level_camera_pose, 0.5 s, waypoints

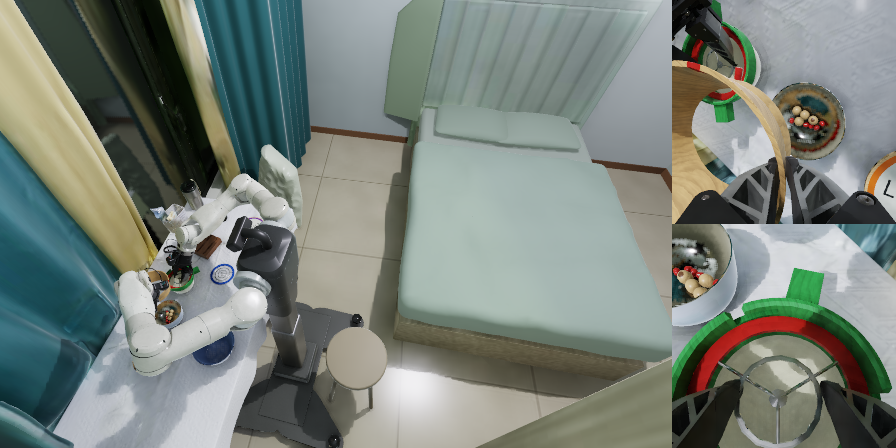R -733 1451 853, -37 84 -40, -73 0 69, 57. L -731 1303 666, -15 95 27, 45 31 -83, 3. Camera 1519, 0 78 63, 100 0 0
R317863463463584460427500569057 L317826416485595527545531417003

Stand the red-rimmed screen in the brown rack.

R316856464462583460427500569016 L317826416485595528545532417000
